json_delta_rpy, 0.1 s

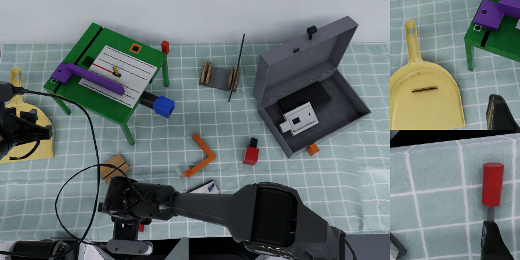R 91 121 70, 0 4 -100, 7 100 4, 37. L 251 309 298, 69 8 -72, -3 -99 -14, 31. Camera 0 2 847, 37 -3 -93, -1 -100 3

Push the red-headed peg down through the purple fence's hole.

{"right": {"position": {"x": 1.0, "y": 0.4, "z": 0.6}, "rotation": {"roll": 0.1, "pitch": 0.1, "yaw": -0.2}, "grip": 0.38}, "left": {"grip": 0.30}}
